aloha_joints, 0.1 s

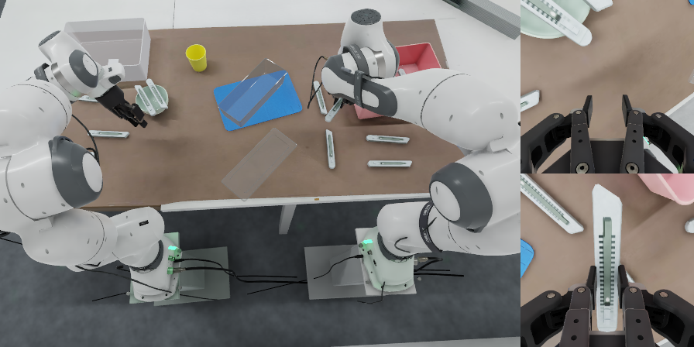R joints -9 -12 26 -134 5 121 54, 442 -252 134, -1 -4 -100, -62 -78 3, 22. L joints 16 -10 -7 -135 -19 108 45, 406 425 111, -20 -34 -92, -38 -84 39, 41. Camera -156 20 1026, 37 0 -93, -4 -100 -2
[0.275, -0.177, -0.125, -2.358, -0.338, 1.886, 0.794, 0.47, -0.149, -0.214, 0.450, -2.338, 0.084, 2.110, 0.944, 0.25]

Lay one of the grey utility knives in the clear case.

[0.313, -0.134, -0.096, -2.319, -0.249, 1.935, 0.802, 0.47, -0.134, -0.092, 0.498, -2.218, 0.058, 2.121, 1.055, 0.00]
